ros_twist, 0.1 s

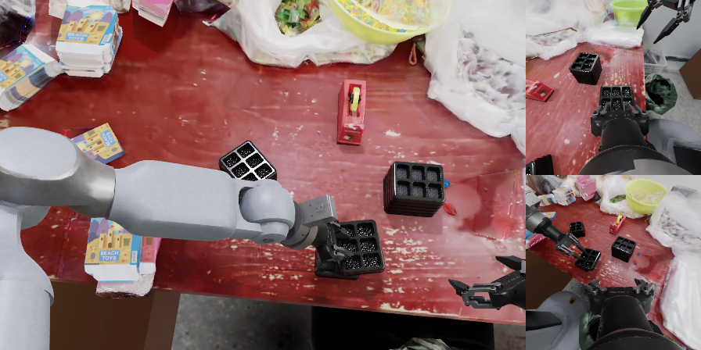R 363 -355 165, 50 29 -82, 49 -87 0, 101. L 416 -146 69, 12 -60 -79, -98 -20 0, 35. Camera 101 5 1010, 44 4 -90, 10 -100 0

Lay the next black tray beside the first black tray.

right_twist: {linear: {x: 0.000, y: 0.000, z: 0.000}, angular: {x: 0.00, y: 0.00, z: 0.00}}
right_gripper: {position: 0.102}
left_twist: {linear: {x: 0.006, y: -0.144, z: -0.032}, angular: {x: 0.00, y: 0.01, z: -0.14}}
left_gripper: {position: 0.025}
